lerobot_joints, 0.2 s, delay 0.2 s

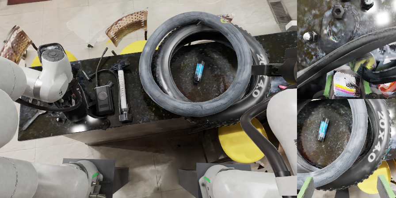R joints -2 -62 -6 -160 -3 126 -5, 350 -353 396, 46 -1 -89, 3 -100 2, 91. L joints -5 4 16 -157 25 149 -110, 336 406 43, -20 20 -96, 97 20 -15, 44. Camera 65 -4 923, 32 3 -95, 3 -100 -2
{"right_j1.pos": -2.4, "right_j2.pos": -62.1, "right_j3.pos": -6.3, "right_j4.pos": -160.4, "right_j5.pos": -3.4, "right_j6.pos": 125.8, "right_j7.pos": -5.2, "right_grip.pos": 100, "left_j1.pos": -5.0, "left_j2.pos": 4.3, "left_j3.pos": 16.2, "left_j4.pos": -156.7, "left_j5.pos": 24.8, "left_j6.pos": 149.4, "left_j7.pos": -109.9, "left_grip.pos": 48}

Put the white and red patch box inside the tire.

{"right_j1.pos": -2.4, "right_j2.pos": -62.1, "right_j3.pos": -6.3, "right_j4.pos": -160.4, "right_j5.pos": -3.4, "right_j6.pos": 125.8, "right_j7.pos": -5.2, "right_grip.pos": 100, "left_j1.pos": -5.0, "left_j2.pos": 4.3, "left_j3.pos": 16.3, "left_j4.pos": -156.7, "left_j5.pos": 25.0, "left_j6.pos": 149.4, "left_j7.pos": -110.1, "left_grip.pos": 4}
